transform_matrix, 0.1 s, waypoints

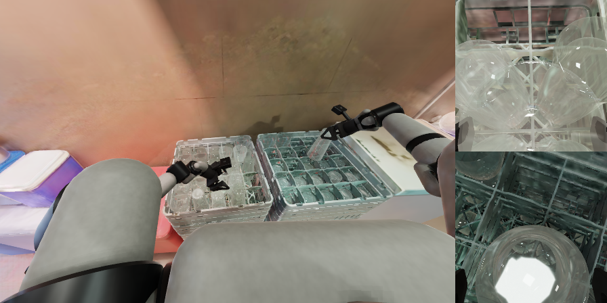R 615 -452 959, 52 24 -82, 42 -91 0, 80. L 433 61 843, 5 -70 -71, -100 -7 1, 74. Base. Camera 64 61 1410, 70 -1 -71, -2 -100 0
right matrix: 0.743 0.419 0.522 0.615 0.342 -0.908 0.243 -0.452 0.576 -0.001 -0.818 0.959; gripper: 0.080
left matrix: 0.058 -0.997 0.047 0.433 -0.710 -0.074 -0.701 0.061 0.702 0.008 -0.712 0.843; gripper: 0.074
base: 0.000 0.000 0.000

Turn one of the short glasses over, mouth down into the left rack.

right matrix: 0.748 0.415 0.518 0.612 0.338 -0.910 0.241 -0.450 0.571 -0.005 -0.821 0.962; gripper: 0.081
left matrix: 0.057 -0.997 0.050 0.432 -0.711 -0.076 -0.699 0.061 0.701 0.004 -0.713 0.852; gripper: 0.033
